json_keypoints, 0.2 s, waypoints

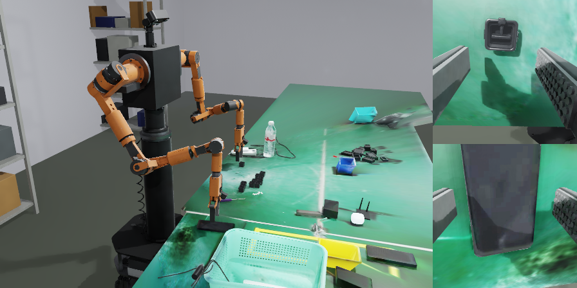R 440 -323 41, 3 -20 -98, 13 -97 20, 72. L 351 349 52, 0 0 -100, 0 -100 0, 54. Camera 935 -1682 909, -32 88 -34, 94 34 0
{"right": {"points": [436.6, -299.4, 158.1, 434.0, -278.4, 31.3, 446.0, -368.2, 49.9]}, "left": {"points": [350.6, 348.9, 171.8, 351.0, 312.1, 51.7, 351.4, 386.4, 51.9]}}

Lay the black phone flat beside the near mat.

{"right": {"points": [437.5, -296.5, 153.0, 434.8, -276.2, 26.0, 447.2, -365.8, 45.1]}, "left": {"points": [350.5, 352.5, 171.8, 349.9, 314.4, 51.8, 350.7, 390.2, 51.7]}}
